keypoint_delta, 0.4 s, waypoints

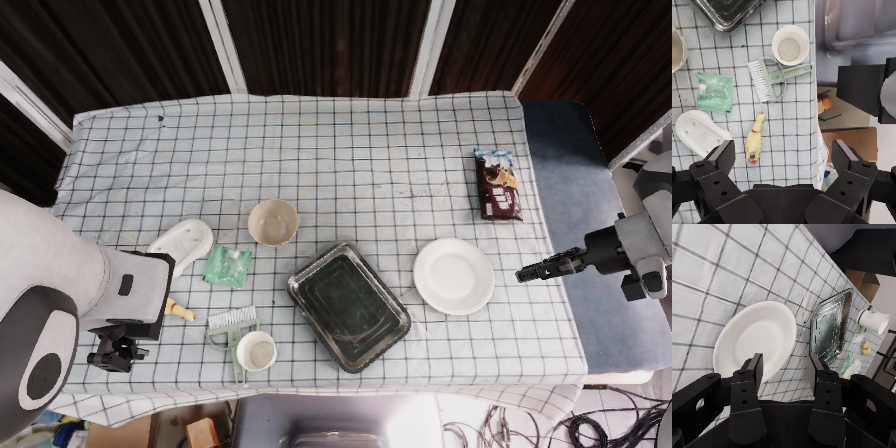R 359 711 212, -70 71 -8, -63 -67 -40, 40. L -271 558 100, -2 100 -1, -4 -1 -100, 85. Camera 865, -1 92 40, 100 1 0

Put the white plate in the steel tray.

R554610559458463472475449512
